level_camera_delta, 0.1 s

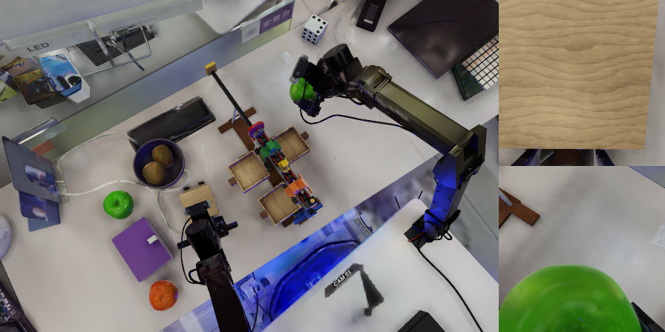R 162 938 443, -52 81 26, 40 -4 91, 78. L -117 1046 85, -20 84 51, 94 1 35, 37. Camera 1062, 1 97 23, 100 -1 0

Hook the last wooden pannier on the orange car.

R488496463500485506459 L500500500501500500463
